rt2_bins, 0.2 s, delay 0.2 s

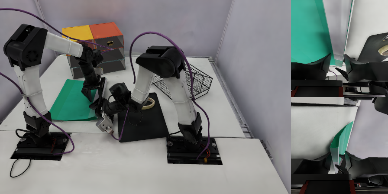R 163 132 29, -6 90 -43, -6 43 90, 47. L 249 146 31, 0 -12 -99, 6 -99 12, 47. Camera -437 -137 637, 76 3 -65, 4 -100 0

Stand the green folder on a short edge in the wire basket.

0 128 128 128 128 127 127 124 128 128 128 128 128 128 132
